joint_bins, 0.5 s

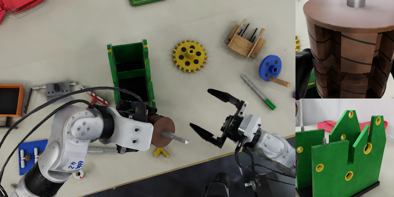R joints -20 -88 60 -18 62 -59 8, 257 -125 172, 68 71 16, 71 -70 7, 81. L joints -80 55 -33 -14 -28 32 -80, 246 2 212, -10 -71 -70, -84 43 -32, 58. Camera 149 32 835, 24 -7 -97, -27 -96 0

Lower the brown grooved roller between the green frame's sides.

136 121 129 112 121 133 91 255 42 101 54 190 161 147 115 55
